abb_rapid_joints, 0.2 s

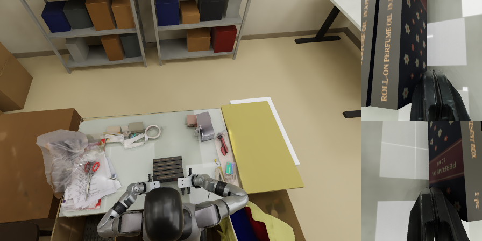R joints -31 -58 60 -20 10 20 22, 217 -59 28, 26 60 -76, 94 2 33, 0. L joints -9 49 -32 -21 10 17 -44, 212 69 22, 26 -60 -75, -95 -2 -31, 0. Camera -89 -46 1124, 54 -4 -84, -9 -100 -2
T_ROB_R: MoveAbsJ [-31.2,-58.1,59.5,-19.5,10.0,19.9,21.7], vmax, fine, tool0;
T_ROB_R: g_MoveTo 0.0;
T_ROB_L: MoveAbsJ [-9.0,49.0,-31.5,-20.6,10.3,16.8,-44.2], vmax, fine, tool0;
T_ROB_L: g_MoveTo 0.0;

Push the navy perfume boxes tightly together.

T_ROB_R: MoveAbsJ [-31.3,-57.8,59.2,-19.0,10.3,19.5,21.7], vmax, fine, tool0;
T_ROB_L: MoveAbsJ [-9.5,48.9,-31.3,-20.5,10.7,16.4,-43.8], vmax, fine, tool0;
